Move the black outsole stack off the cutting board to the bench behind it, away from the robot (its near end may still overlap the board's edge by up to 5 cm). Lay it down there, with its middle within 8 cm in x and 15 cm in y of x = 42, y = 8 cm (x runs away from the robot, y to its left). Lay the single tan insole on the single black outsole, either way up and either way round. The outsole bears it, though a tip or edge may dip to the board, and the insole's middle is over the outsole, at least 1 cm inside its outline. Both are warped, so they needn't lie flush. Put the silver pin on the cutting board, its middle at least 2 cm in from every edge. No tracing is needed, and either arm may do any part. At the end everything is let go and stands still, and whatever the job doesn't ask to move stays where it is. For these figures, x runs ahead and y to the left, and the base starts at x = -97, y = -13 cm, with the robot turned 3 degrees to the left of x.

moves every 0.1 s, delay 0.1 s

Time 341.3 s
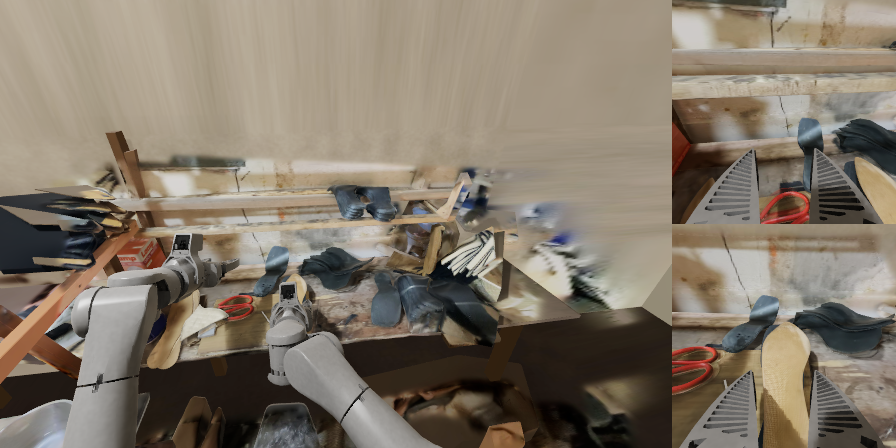C528 R464645404487551585599500515076e527600264 L415615414503544590600499497072e421605262 E500527

R505453475504499500500
R508456475507499501500
R507478484505500500500
R504496493
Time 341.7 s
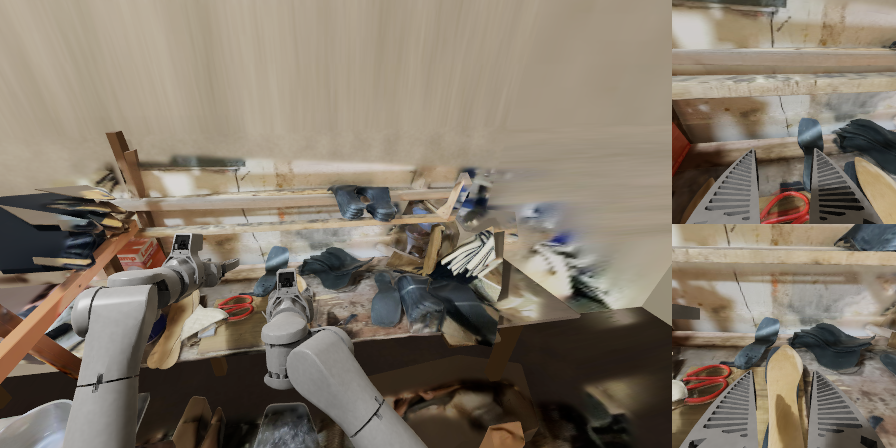C528 R466626395486545589599500515076e530603258 L415615414503544590600499497072e421605262 E500527

R501502498
hold
hold
hold
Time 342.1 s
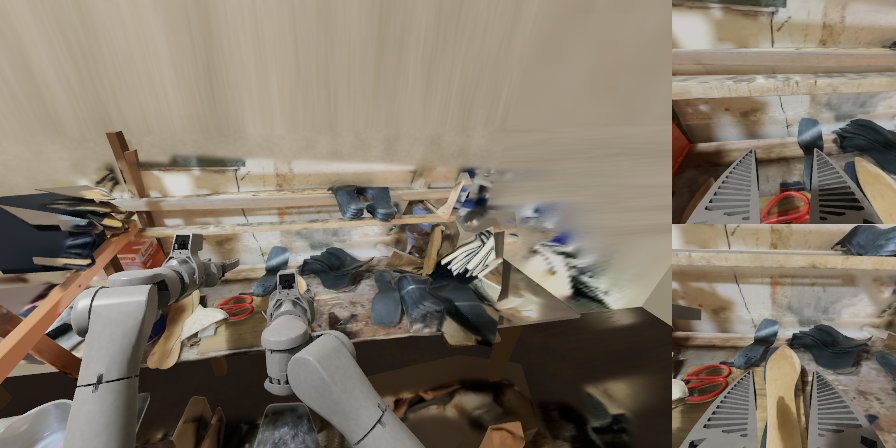C528 R466627395487545588599500515076e531604257 L415615414503544590600499497072e421605262 E500527

hold
hold
hold
hold
